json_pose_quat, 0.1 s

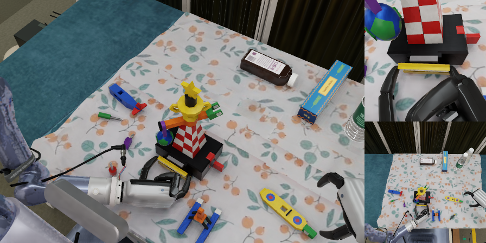R 373 -316 170, -9 64 -76, 84 46 29, 77, tips -36 47 130, -36 140 138, -33 84 80, -50 84 71, -68 90 65. L 341 1 32, 80 13 -58, 6 -99 -14, 80, tips 46 43 130, 49 138 139, 39 83 80, 54 84 68, 70 91 59. Camera 9 -247 822, 48 32 -82, 55 -83 0
{"right": {"position": [0.373, -0.316, 0.170], "rotation": [0.204, -0.436, -0.830, -0.280], "gripper": 0.077, "thumb": [-0.036, 0.047, 0.130], "index": [-0.036, 0.140, 0.138], "middle": [-0.033, 0.084, 0.080], "ring": [-0.050, 0.084, 0.071], "little": [-0.068, 0.090, 0.065]}, "left": {"position": [0.341, 0.001, 0.032], "rotation": [0.077, -0.889, 0.003, -0.451], "gripper": 0.080, "thumb": [0.046, 0.043, 0.130], "index": [0.049, 0.138, 0.139], "middle": [0.039, 0.083, 0.080], "ring": [0.054, 0.084, 0.068], "little": [0.070, 0.091, 0.059]}}

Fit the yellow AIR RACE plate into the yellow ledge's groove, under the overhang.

{"right": {"position": [0.372, -0.316, 0.169], "rotation": [0.204, -0.436, -0.831, -0.280], "gripper": 0.083, "index": [-0.036, 0.139, 0.138]}, "left": {"position": [0.341, -0.003, 0.031], "rotation": [0.073, -0.889, 0.001, -0.451], "gripper": 0.035}}
